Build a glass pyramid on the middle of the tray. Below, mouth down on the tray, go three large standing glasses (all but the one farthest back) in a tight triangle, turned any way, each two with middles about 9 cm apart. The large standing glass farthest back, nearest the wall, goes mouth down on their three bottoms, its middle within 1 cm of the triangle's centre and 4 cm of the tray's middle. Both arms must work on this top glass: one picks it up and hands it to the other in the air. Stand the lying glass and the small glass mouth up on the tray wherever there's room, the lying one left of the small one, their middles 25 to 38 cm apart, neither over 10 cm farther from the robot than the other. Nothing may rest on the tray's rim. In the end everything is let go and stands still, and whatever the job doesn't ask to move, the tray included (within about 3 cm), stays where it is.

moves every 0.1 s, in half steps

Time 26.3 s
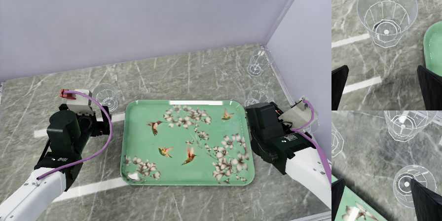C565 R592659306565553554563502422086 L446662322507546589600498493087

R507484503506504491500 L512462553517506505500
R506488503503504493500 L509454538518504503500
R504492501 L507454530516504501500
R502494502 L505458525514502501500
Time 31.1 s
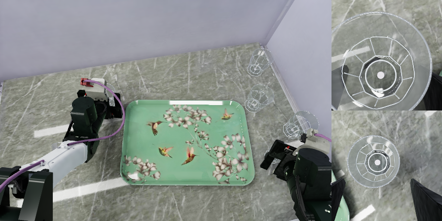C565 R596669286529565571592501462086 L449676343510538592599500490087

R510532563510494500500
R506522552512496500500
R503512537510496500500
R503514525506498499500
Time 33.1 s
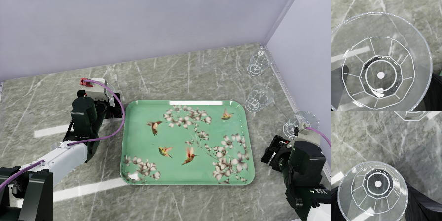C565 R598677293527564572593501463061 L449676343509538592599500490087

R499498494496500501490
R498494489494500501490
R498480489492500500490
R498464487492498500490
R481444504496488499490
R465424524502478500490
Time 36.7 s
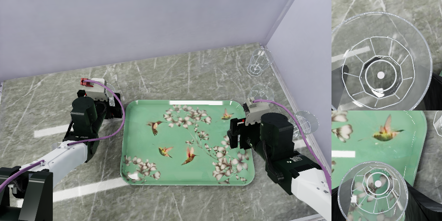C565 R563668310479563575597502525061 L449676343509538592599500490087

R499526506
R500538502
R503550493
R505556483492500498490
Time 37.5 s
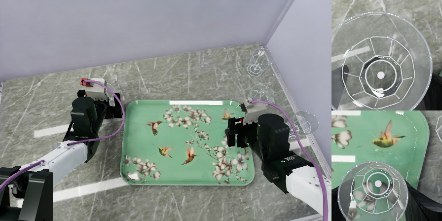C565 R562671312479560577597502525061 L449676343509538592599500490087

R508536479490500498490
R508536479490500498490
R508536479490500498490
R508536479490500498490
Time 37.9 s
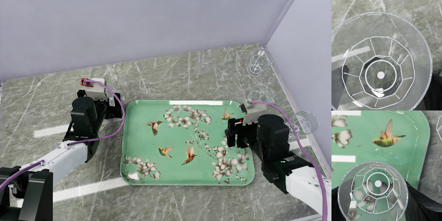C565 R562672312478560577597503525061 L449676343509538592599500490087

R508534481490500498490
R506520489492500498490
R505506497
hold
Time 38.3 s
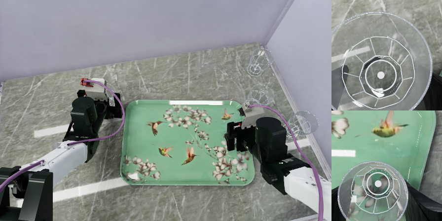C565 R562675310479563574597503525061 L449676343509538592599500490087

hold
R500500500500500498526 L500500500500500500460
R500500500500500498526 L502500500500500500460
R500500500500500498526 L502500500500500500460
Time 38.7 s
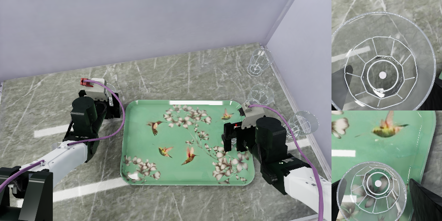C565 R562675310479563574597503525084 L449676343509538592600500490076

L500500500500500500460
L500500500500500500460
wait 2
R503498496498500500500 L500496498498500502490
R503496493496500499500 L498490498
R505488487 L499478494494500499490
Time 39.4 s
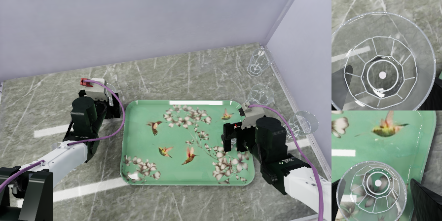C565 R563675309479564574597503525086 L449676343509538592600500490076

R503480484494500499500 L500464492493498497490
R503460484 L510454481483492481490
R505444485496500499500 L518442471477486463490
R500426492500500502500 L530432459467474439490
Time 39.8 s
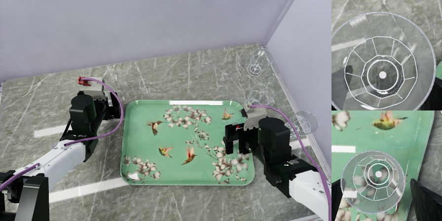C565 R563671307479565573597503525086 L450675339509546588599492495076

R497414495503502505500 L540424451460466421490
R478418500508502512500 L549412448456458412490
R463426501509504518500 L555402445454452408490
R446436504511506529500 L558396444453450407490
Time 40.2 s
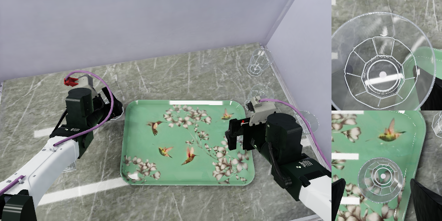C565 R561660308477561576597506525086 L454670332511562578589459521076

R431438507512504533500 L558394440448448409490
R417432511516506544500 L557394436444446412490
R404422520520508553500 L556394433439446413490
R383408525524510568500 L554394429437446417490
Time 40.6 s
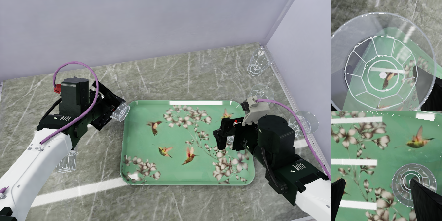C565 R549656307466554577594521526086 L461661325519575564558440554076

R369402526525512580500 L555392425434446418490
R347402522518510597500 L553390427432446420490
R330408514510508610500 L550386428431446424490
R326418505500504616500 L545392437438452431490
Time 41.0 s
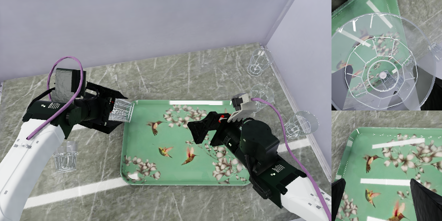C565 R526646308449532580579555528086 L468649319532583547521446582076

R325416499495502621500 L537404446442458440490
R334410497491498620500 L525430456456468455490
R340402498489496622500 L514446468468478465490
R357398501491494610500 L506468479480486478490
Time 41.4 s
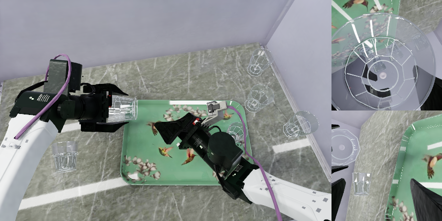C565 R500646306436514576545586522086 L472641314541583537499460592076

R371390502497494603500 L500472488488494486490
R406406500499494577500 L499472494496496491490
R435428500502496555500 L499472496498498491490
R467442502503500537500 L499478496498498491490
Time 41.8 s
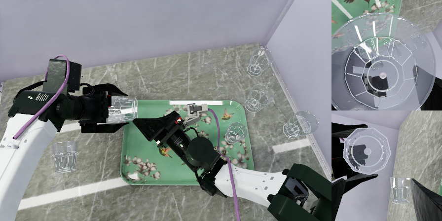C565 R486641306431497573516597519086 L472640314542583536496462592076

R483448503503502525500 L497478495498500491490
R491458502503502519500 L499480496497500493490
R492462500503502515500 L499484496
R492466500504502513500 L501492496
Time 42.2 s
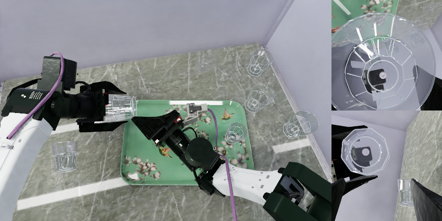C565 R485639306432494573512597519086 L472638314544582536495463593076

R492468500504502511500 L503502496
R492472500504502509500
R496482501503500507500
R500492502
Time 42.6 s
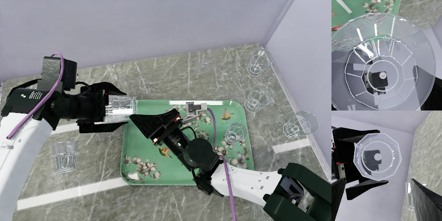C565 R484635306433489573507598521086 L472638313545582535495464593076

hold
R500504502
R500506500
R500506500
R500506502
R500504500
R500504500
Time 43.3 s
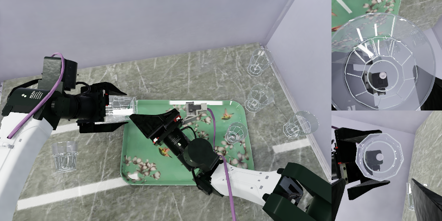C565 R484635306433489573506598521086 L472638313545583534495464593076

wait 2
R490506510499500496500
R478508520495500495500
R463508536495500495500
R455512544495500493500
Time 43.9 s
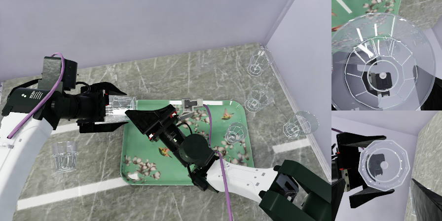C565 R480633309433487573505597522086 L472638313545583534495464593076

R462516542493500493500
R469518535493500493500
R479514525495500493500
R484510519497500495500
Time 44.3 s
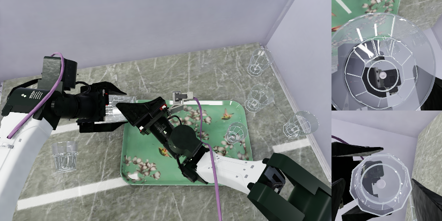C565 R474633313433488573506597521086 L472638313545582535495464593076

R491510515
R498510510
R501512506
R503512507
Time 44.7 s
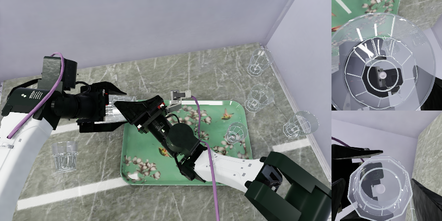C565 R474633314433488573506597521086 L472638313545582535495464593076

R503512507
R503512507
R503510507
R503508505
R502506502
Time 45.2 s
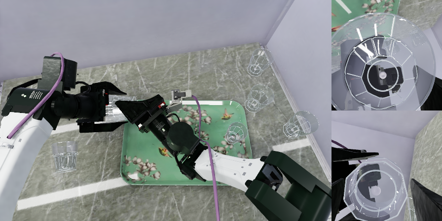C565 R474634315433490574508598520086 L472638313545582535495464593076

hold
hold
hold
hold
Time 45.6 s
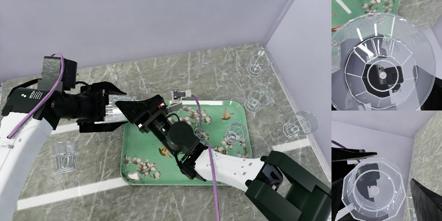C565 R474635315433491574508598520086 L472638313545582535495464593076

R498498498500500500460
R500498500500500500460
R500498500500500500460
R500500500500500500460
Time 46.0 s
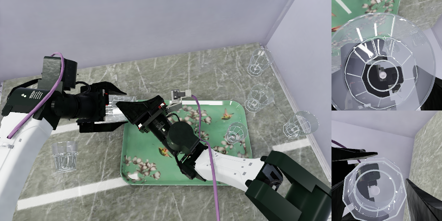C565 R474635315433490573508598520072 L472638313545582535495464593076

R500500500500500500460
R500500500500500500460
hold
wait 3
L500500498500500500514
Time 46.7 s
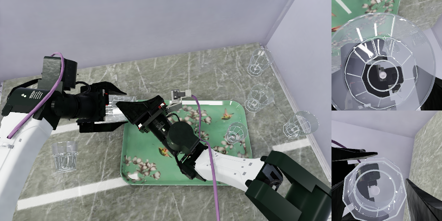C565 R474635315433490573508598520072 L472638313545582535495464593076

L500500498500500500511
L500500498500500500510
R500496500
R500490498
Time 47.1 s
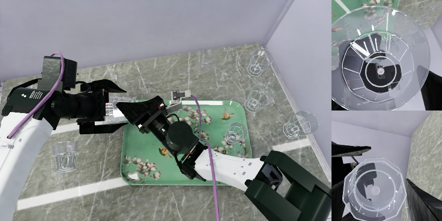C565 R474636315433493574510598519072 L472638314545582535495463593086

R500488498
R500488498
R502490500 L497498493
R506490501503498505490 L494496491
R512500502503498505490 L487490485
R519508506506498503490 L482484478496502501500
R531532510506500491490 L467470469498504502500
R541560512505498476490 L455456461499508504500
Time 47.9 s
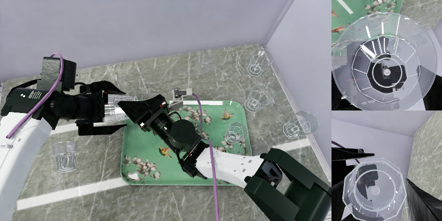C565 R475637316431491572509597521072 L470638312544583533495465594086

R560584507506498448490 L440462454504526513500
R578596509508498426490 L433468446510544520500
R599596503509496402490 L423492436512568533500
R610576488512488392490 L412524428508586542500
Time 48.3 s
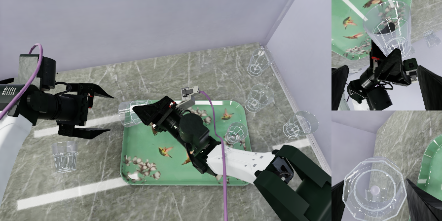C565 R486650320433513573540589522072 L460635308541586530515461591086

R620552480515482389490 L396550427505596550500
R627552475514478387490 L383576431498602555500
R635568475512474382490 L370588432491604557500
R637570477511470380490 L365584438489606559500
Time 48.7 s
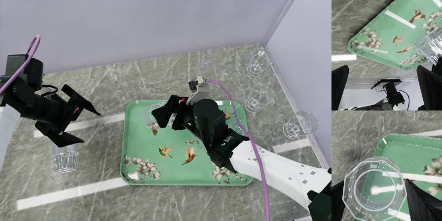C565 R503654320440538570575558532072 L445644301530594517560468573086

R631554486514466387490 L362572443487606557500
R623530493516462393490 L361566447486606554500
R605512496517464412490 L372556455483596546500
R590504497518468426490 L384552459482584539500
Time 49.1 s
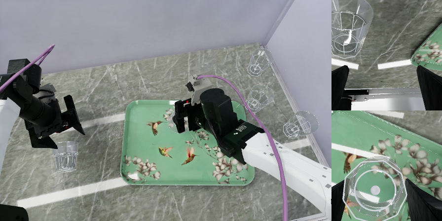C565 R518659320452559565586518548072 L429654296511599504591489539086

R562510496511478451490 L413538467483560527500
R544516496508488469490 L436526472484542517500
R527508499505496483490 L460520476486524510500
R520504500504500491490 L474518479487514506500
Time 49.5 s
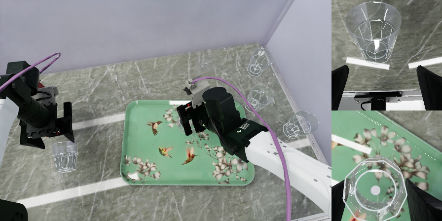C565 R522661320455564563583504555072 L421656295503600501598497520086

R519504497503502493490 L481516480487508504500
R517504497501502494490 L483516481487504502500
R517504497501502494490 L485516481487502502500
R517504497501502494490 L487516481487502502500
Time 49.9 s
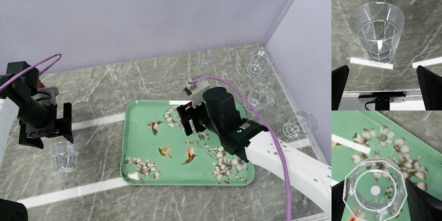C565 R523661320455564563583503556072 L420657295502600500598498517086

R515504497501502494490 L489514482488500500500
R513504494 L493508482492500500500
R509502494 L498502487
R505498495 L502498492
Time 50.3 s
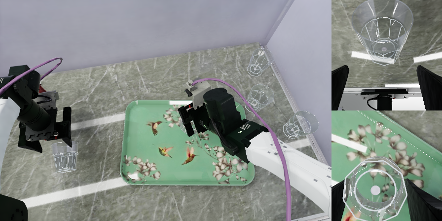C565 R524662320457565563584501555072 L419659292502600495598499517086

R503494496 L502492500
R500496498 L502492502
L502492502
R500504498 L502492502
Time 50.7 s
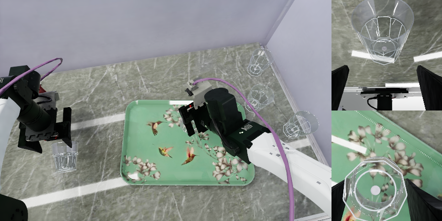C565 R525661320457564564584501555072 L419659292502600494598500517086

R500504498 L502492502
L502492502
L502492502
L502492502
L502492502
R498510502502500502490 L500508508506500501500
R495518503506500503490 L498522512510500502500
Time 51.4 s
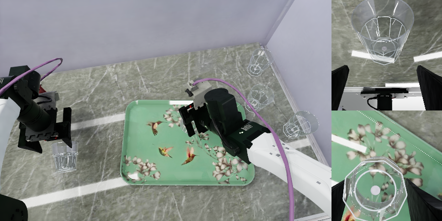C565 R525662319458565563584501555072 L419660292502600494598500517086

R495526503 L500552502512502502500
R493526507506500503490 L499574496512502502500
R490520512506500503490 L500578492510502502500
R489520514506500503490 L500570500512502502500
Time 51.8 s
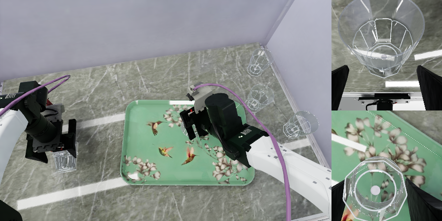C565 R526665318458564564584501555072 L420670286502600492598500517086

R490524512 L498556508512500502500
R492524509 L499544506512500502500
R492518509 L498530508510500502500
R492512509 L499520506508500502500
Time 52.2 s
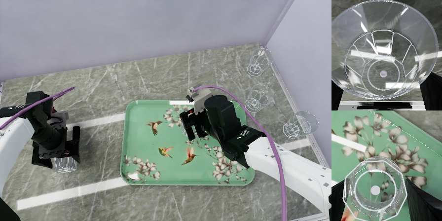C565 R526667318458564564584501555072 L420678284502600492598500517086

R490510508 L498510510508500502500
R492510509 L498506510506500501500
R492510509 L498502510506500501500
R492510509 L498500510
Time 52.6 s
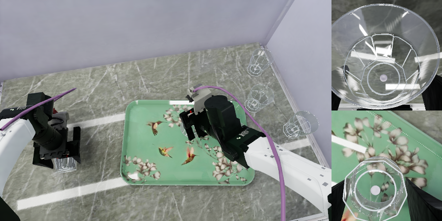C565 R525668318457564564584501555072 L420679284502600493599500517086

R493510507 L498500508
R495506505 L498498508
R496502501 L499498506
L499498504
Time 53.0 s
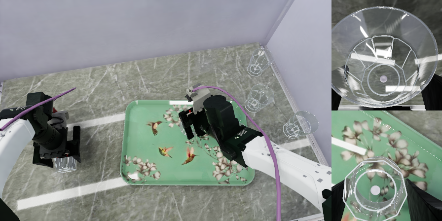C565 R525668320457563565584501555072 L420679285501600495599500517086

hold
hold
hold
hold
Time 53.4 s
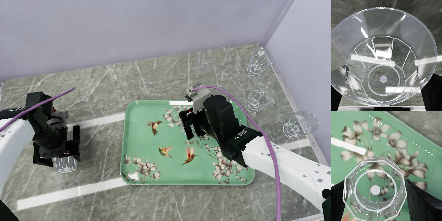C565 R525668320457563565584500555072 L420679285501600495599500517086

R502502498498502500516 L500502500500500500460
R502502498498502500516 L500502500500500500460
R502502498498502500515 L500502500500500500460
L500502498500500500460
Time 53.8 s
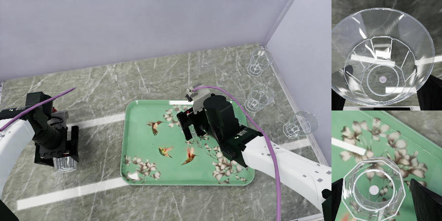C565 R525668320458563565584500554086 L420679285501600495599500517075

L500502498498500500460
hold
hold
R501498496496500499500 L501492496
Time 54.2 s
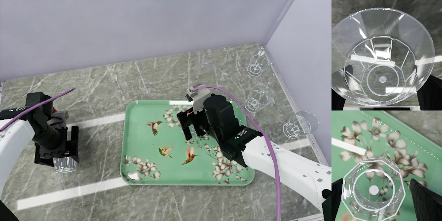C565 R525668320458563565584500554086 L420679285501600495599500517075

R503496493 L502484492496500499490
R506488489494500497500 L503470496498500498490
R507478487494498497500 L504454501
R507458487 L519440526519500496490
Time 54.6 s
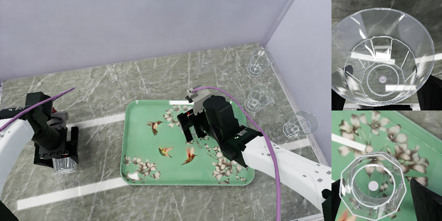C565 R526670318459566563584501554086 L420677284501600494599500517075

R504434489 L535430551540502493490
R503406496505500505500 L572426573568506486490
R502390502508504510500 L605428589591510481490
R521398508510512514500 L633432593605518475490
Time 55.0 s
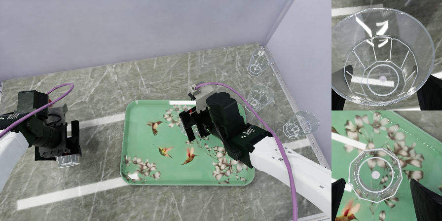C565 R527662317459565564585501553086 L428668289504598520599493512075

R537414511509520518500 L643430603613522473490
R566434517511530516500 L642426611621526474490
R586446520513538515500 L641418614625526477490
R606462518519546510500 L642412611626528481490
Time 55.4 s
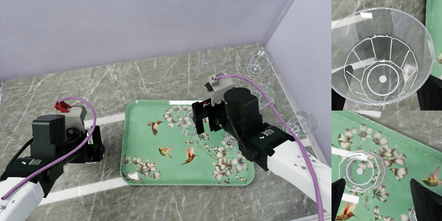C565 R536653319464560572591505541086 L447665294517578560598484493075

R616466522523550506500 L646400607629530484490
R634464532532558502500 L656398599631530486490
R649460539539564497500 L662396588632528489490
R661468543542568496500 L660430569618526492490
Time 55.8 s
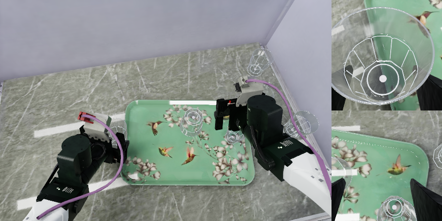C565 R556653322487552584599501515086 L467661301531546583595488471075

R669476544542570494500 L655476550598526496490
R653488543537560499500 L618516531569520499490
R635494542532550502500 L578532519547514499490
R598504533522534504500 L537498519535504497490
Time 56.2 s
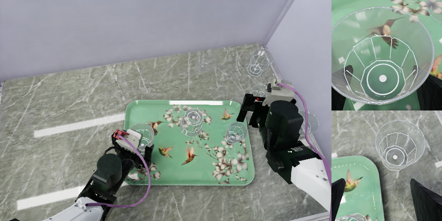C565 R580655326514541590599499485086 L484673301541531585590498457075

R569510521514524503500 L509462528530498493490
R536500513510512502500 L505448527526498493490
R517492509510506502500 L506460520520500494490
R507488507508502502500 L507466518518500493490
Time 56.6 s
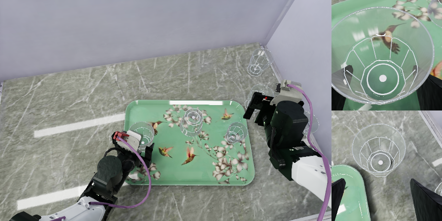C565 R585657328520539590598500478086 L484671303541527587591499458075

R505492505506502501500 L507466518518500493490
R506494503 L507466518518500493490
R506496501 L507470516515500495490
R504496501 L506474513513500494490
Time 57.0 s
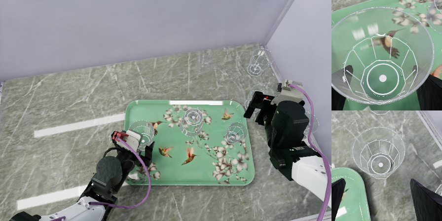C565 R586656328521538590597501477086 L485669304541523588591500458075

L504480511511500496490
L504486509509500498490
L503492507
L501496504
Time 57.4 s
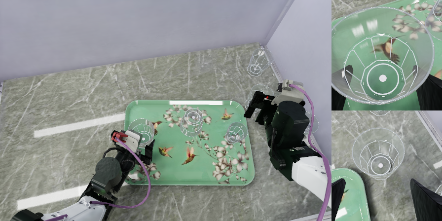C565 R586656328521537590597501477086 L485667304541519589591500458075

L501498504
L502498502
hold
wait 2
R501504515504500501500 L502506502
